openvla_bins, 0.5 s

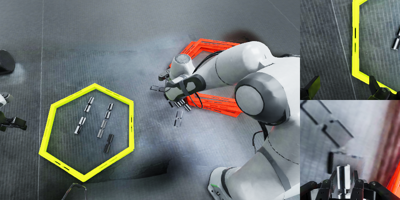R 142 -23 1034, 0 46 89, 83 -50 25, 34. L -606 130 742, 0 46 89, 100 -4 3, 88. Camera 925, 0 -46 -89

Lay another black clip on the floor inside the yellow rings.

128 119 109 128 128 128 1 128 128 128 128 128 128 255
